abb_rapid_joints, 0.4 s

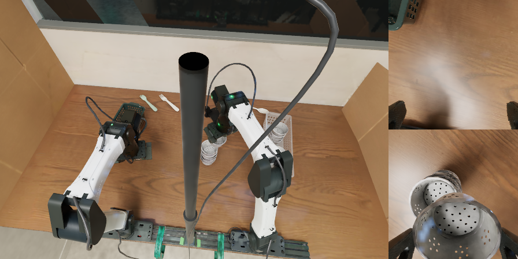R joints 26 113 111 -81 -5 -11, 355 -75 198, 8 11 -99, 59 -81 -4, 74. L joints -5 74 66 -72 -3 -16, 240 244 177, 16 5 -99, 23 -97 -1, 91. Camera -112 -8 930, 56 4 -83, 9 -100 2
T_ROB_R: MoveAbsJ [26.3,113.0,110.8,-81.1,-4.5,-11.3], vmax, fine, tool0;
T_ROB_R: g_MoveTo 74.2;
T_ROB_L: MoveAbsJ [-4.7,74.4,65.8,-72.1,-3.0,-16.5], vmax, fine, tool0;
T_ROB_L: g_MoveTo 91.4;

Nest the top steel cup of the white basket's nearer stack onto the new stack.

T_ROB_R: MoveAbsJ [31.4,110.5,105.5,-77.1,-1.1,-0.6], vmax, fine, tool0;
T_ROB_R: g_MoveTo 70.3;
T_ROB_L: g_MoveTo 92.0;
